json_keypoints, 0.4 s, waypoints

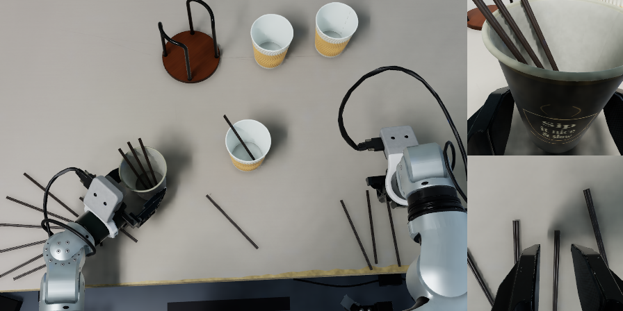R 312 -266 26, 11 0 -99, 11 -99 1, 21. L 328 124 41, 74 -63 -26, -65 -76 1, 61. Camera 65 -18 939, 32 0 -95, 1 -100 0
{"right": {"points": [299.6, -266.4, 145.0, 310.0, -245.5, 25.5, 314.4, -286.4, 25.8]}, "left": {"points": [239.6, 199.4, 72.2, 301.8, 93.3, 41.8, 354.1, 155.2, 40.9]}}

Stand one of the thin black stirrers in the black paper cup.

{"right": {"points": [298.5, -267.4, 134.1, 308.0, -247.7, 14.4, 312.3, -287.3, 14.8]}, "left": {"points": [239.6, 199.4, 72.3, 302.7, 94.5, 41.8, 353.2, 154.1, 41.0]}}
